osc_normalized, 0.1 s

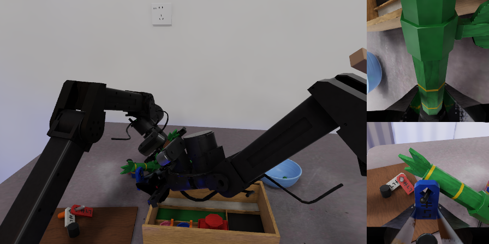R 284 153 119, 21 91 -36, 97 -22 0, 23. L 467 88 67, -6 -70 -71, 0 71 -70, 24. Camera -195 -17 478, 92 14 -38, 15 -99 0

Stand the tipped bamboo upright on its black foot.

[0.008, 0.000, 0.011, 0.000, 0.000, 0.000, 0.70, 0.011, 0.006, 0.009, -0.001, 0.000, 0.012, 0.74]
